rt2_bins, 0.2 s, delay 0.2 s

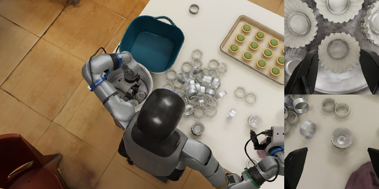R 220 -343 119, 67 41 -62, 47 -88 -7, 82. L 148 208 29, -26 3 -96, 10 99 0, 50. Camera -187 -41 1183, 29 15 -94, 47 -88 0

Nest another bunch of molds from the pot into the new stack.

0 128 128 128 128 128 128 0 128 128 135 128 128 128 228
